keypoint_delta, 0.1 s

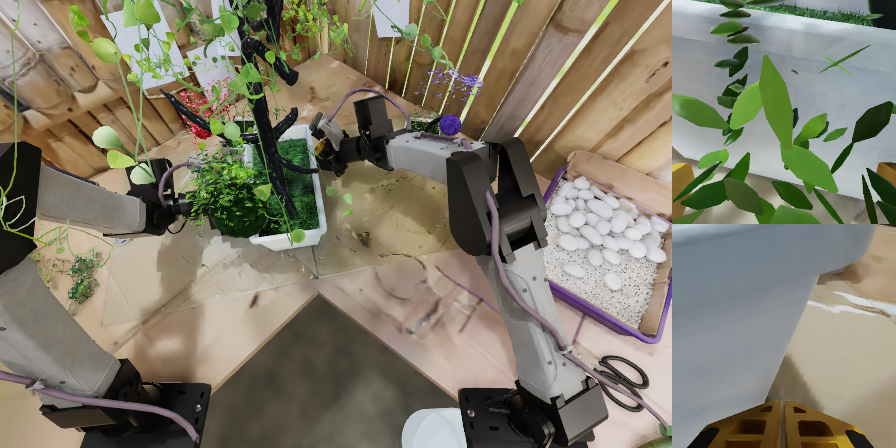R -58 524 475, -86 46 22, 27 3 96, 0. L -200 508 346, 90 26 36, 39 -10 -91, 94. Camera 566, -1 88 48, 100 1 0

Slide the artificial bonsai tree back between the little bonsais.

R477488501493488477488487478 L509508489501489489509503490
